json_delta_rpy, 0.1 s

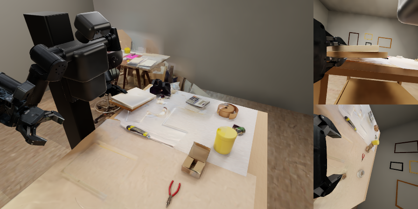R 258 -435 282, 76 31 -57, 39 -92 2, 107. L 56 230 39, 99 -15 -2, -4 -12 -99, 34. Camera 780 -718 720, -37 75 -55, 90 44 0

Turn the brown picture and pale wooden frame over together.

{"left": {"position": {"x": 0.0, "y": 0.4, "z": -6.8}, "rotation": {"roll": 2.0, "pitch": -0.3, "yaw": 0.2}, "grip": 0.00}}
